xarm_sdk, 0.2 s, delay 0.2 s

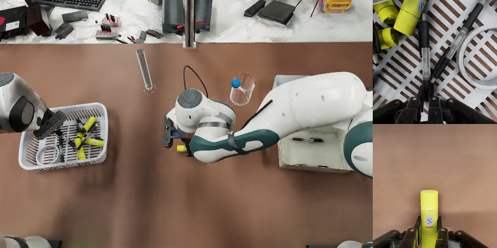R 400 5 17, 0 0 -100, 100 0 0, 24. L 467 556 18, 0 0 -100, -79 62 0, 10. Camera 8 -1 937, 48 2 -88, 2 -100 -2
right.set_servo_cartesian([399.5, 4.9, 16.9, -180.0, 0.1, 90.1])
right.set_gripper_position(227)
left.set_servo_cartesian([466.6, 556.2, 18.5, -179.9, 0.0, -128.0])
left.set_gripper_position(93)

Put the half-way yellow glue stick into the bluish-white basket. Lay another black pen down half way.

right.set_servo_cartesian([397.9, 4.5, 64.9, -179.9, 0.2, 90.1])
right.set_gripper_position(1)
left.set_servo_cartesian([465.8, 555.9, 81.8, -179.9, -0.1, -128.1])
left.set_gripper_position(0)
